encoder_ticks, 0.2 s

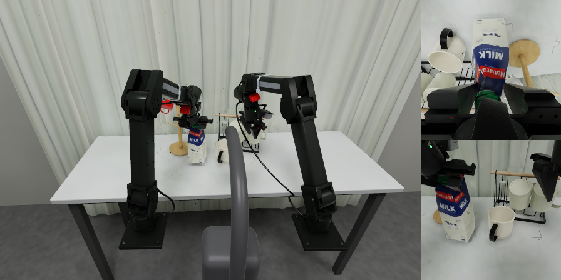R joints 23 124 113 -78 10 88, 400 -119 195, 8 -15 -99, 90 43 0, 42. L joints -18 107 78 -28 -6 -5, 455 132 192, 54 -10 -84, 18 98 0, 44. Camera -452 60 684, 85 0 -52, 1 -100 0
2309,3462,3332,1161,2161,3047,42,1845,3266,2939,1732,1978,1992,44

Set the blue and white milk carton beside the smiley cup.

2309,3462,3332,1161,2161,3047,42,1837,3284,2951,1747,1965,1982,0
